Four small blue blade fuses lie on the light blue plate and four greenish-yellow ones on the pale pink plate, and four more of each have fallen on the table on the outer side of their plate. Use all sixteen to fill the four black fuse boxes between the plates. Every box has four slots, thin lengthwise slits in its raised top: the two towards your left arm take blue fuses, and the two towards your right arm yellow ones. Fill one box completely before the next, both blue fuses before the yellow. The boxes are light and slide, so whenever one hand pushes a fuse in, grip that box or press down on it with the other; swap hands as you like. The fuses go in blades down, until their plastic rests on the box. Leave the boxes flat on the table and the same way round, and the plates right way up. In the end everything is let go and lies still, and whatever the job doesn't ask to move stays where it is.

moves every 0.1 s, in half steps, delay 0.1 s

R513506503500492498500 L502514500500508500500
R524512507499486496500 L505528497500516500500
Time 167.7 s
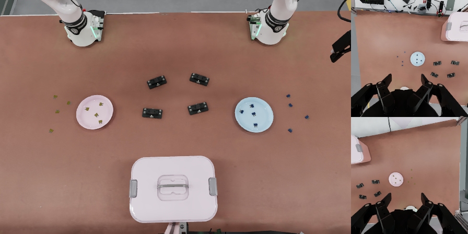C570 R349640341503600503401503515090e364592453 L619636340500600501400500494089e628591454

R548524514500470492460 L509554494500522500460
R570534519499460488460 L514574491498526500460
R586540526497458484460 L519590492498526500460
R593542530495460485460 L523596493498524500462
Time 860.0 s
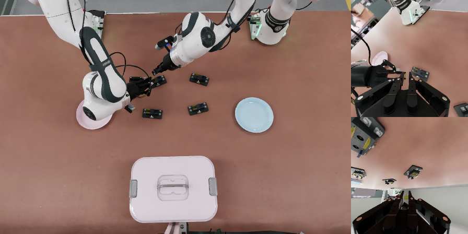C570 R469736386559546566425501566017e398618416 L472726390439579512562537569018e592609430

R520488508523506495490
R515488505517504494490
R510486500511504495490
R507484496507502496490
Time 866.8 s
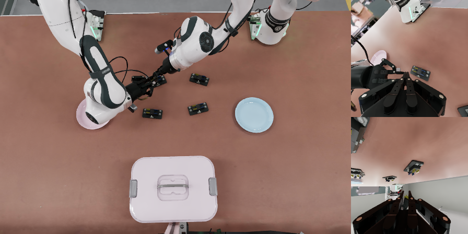C570 R472734387562538569427496568017e398621414 L472731388440579513562537569003e591612428

hold
R500500500500498498514
R500500502500498498513
R500500502500498500513
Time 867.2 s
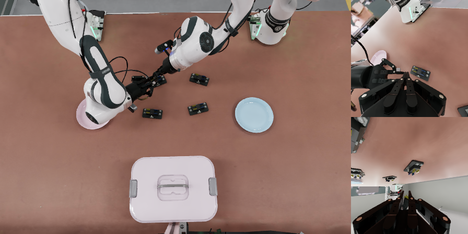C570 R472734387562538569427496568020e398621414 L472730388439579513562537569003e591612428

R500500500498498500505
L499500504
R497502497 L499500506
R498502498 L499500506
R498502498 L499500504
R498502498 L499500504
R498502498 L501500504
R498502498 L501500504
R490508492 L501498506
R482512484 L501494506
R479512480493498495500 L514494507503498497497
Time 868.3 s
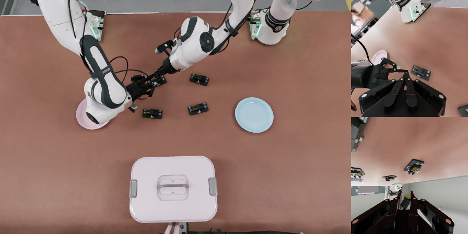C570 R472734386562538569427496568029e398621413 L472730388439579512562537569003e591612427

R477512479486496491500 L526494506507496496497
R483512479472492484500 L547496510512490491497
R492514481462490478500 L569498515518486488497
R508516490455488475500 L592500525521484485497
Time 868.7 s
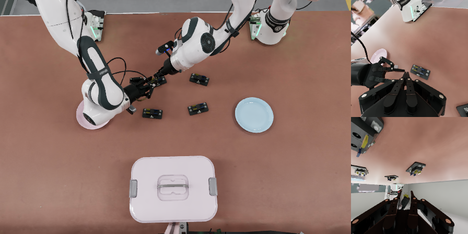C570 R471734383563539567426504568029e397621413 L474731387440579512561535571003e592611427

R521514501455488475500 L609498529521484483497
R521510512463490480500 L599494529517488486497
R525510519465492481471 L601496531517486486497
R530512522465492481471 L602498535518486488497
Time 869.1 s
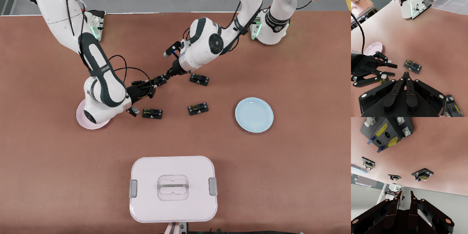C570 R474736382564545562424527559028e398620415 L486733389444582515557525578003e596607430

R527512521467494481472 L596500534516486488497
R530512522465494481489 L600504535516484488497
R530512522463492480500 L602506535518482488497
R525510521465494483500 L594504534516484490497
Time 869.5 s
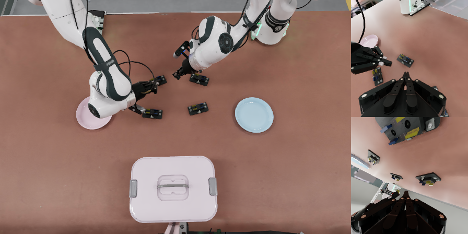C570 R479738383566549557425543550000e399618417 L499736392448584517554517583003e600604433

R526510523465492481500 L596510534518484488497
R528512523463492482500 L598514535518482488497
R523512519465492483500 L585512532516484490497
R528514523461490482500 L581518531516482488497
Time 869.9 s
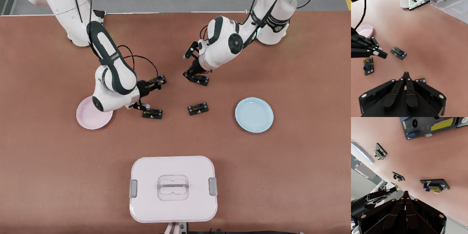C570 R484739385567552553426555540000e400616420 L509740394451585519549509586003e603602435

R532514524457488481500 L574524530518480488497
R537516527452486478500 L559530528519478485497
R539516528450484478500 L546532524521476485497
R537516529449484481500 L527526519518480488497
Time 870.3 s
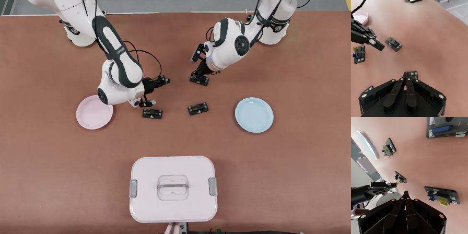C570 R491742387570555546431570520000e402615423 L520746397455587521541499591003e604601435

R537516527449484481500 L516522515516484488497
R537516527447482481500 L507516513510490492497
R535518527447482483500 L505512511509496494497
R534518525447482483500 L502506508505498495497
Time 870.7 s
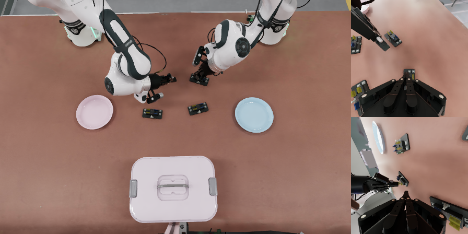C570 R498744389571559538437578499000e404614425 L521748398457587522535494594003e604602434

R532520526447482485500 L501504506505498497497
R532520524447480485500 L501502506
R532520524446480488500 L501502506
R533522521446480489500 L501502506
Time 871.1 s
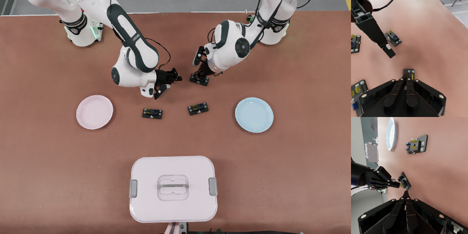C570 R506746392574561528446579470000e407614429 L522749398457587522534493594003e604602434

R535526521446480489500 L501502506
R533530519447478491500 L501502506
R530534516451480492500 L501502504
R523534511462484496500
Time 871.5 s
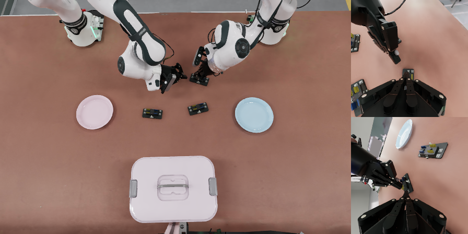C570 R511747395575563519455571446000e410614431 L522749399457587523534491594003e604602434

R522536505464486496500
R522534499467486497500 L496498499
R523534495467488497500
R520532496473490498500
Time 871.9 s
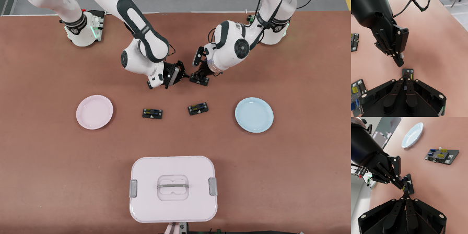C570 R513749397575564515460563434000e411614433 L522749399458587524534491594003e603602434

R520532496469488497500
R520534496463486498500
R515532495465488500500
R513532495469488501500
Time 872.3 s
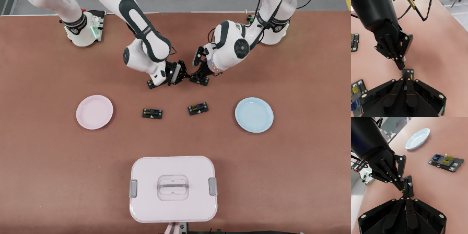C570 R516750397576564509466552422000e413616434 L522749399458587524534491594003e603602434

R511530493473490500500
R508528490480492500500
R504526491486496501500
R504526491492498502500
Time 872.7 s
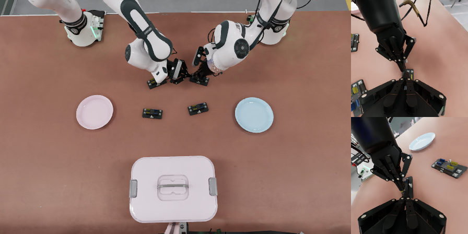C570 R517751397577564507470545416000e415616435 L522749399458587524534491594003e603602434

R502524491493500504500
R502524491495500503500
R502524491495500503500
R503524493495500503500
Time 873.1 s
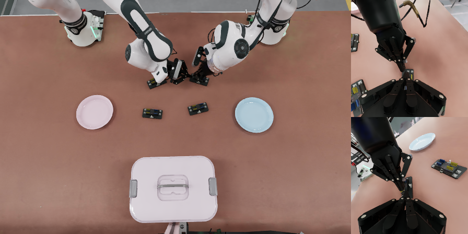C570 R517751397577564506470545416000e415616435 L522749399458587524534491594003e603602434

R503524493495500503500
R503524493495500503500
R503524493
R503524493
R503522493
R503516495
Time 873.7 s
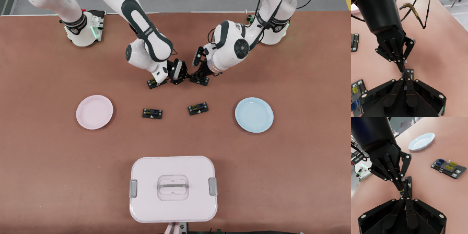C570 R517752397576565505469543415000e416617435 L522749399458587524534491594003e603602434

R501510496
R501502496
hold
hold
